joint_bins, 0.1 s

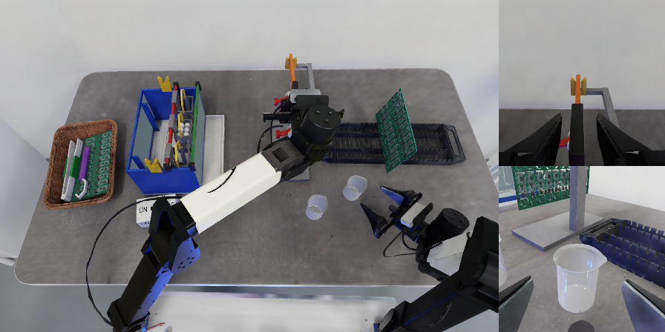R joints -29 105 21 58 -67 -26, 334 -303 76, 74 65 -18, 66 -75 1, 74. L joints -51 129 124 -9 -53 -12, 489 -81 308, 98 5 -19, 5 -100 0, 27. Camera -7 5 870, 47 4 -88, 4 -100 -2

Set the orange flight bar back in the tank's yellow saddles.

128 128 128 128 128 128 207 129 130 129 129 129 128 75
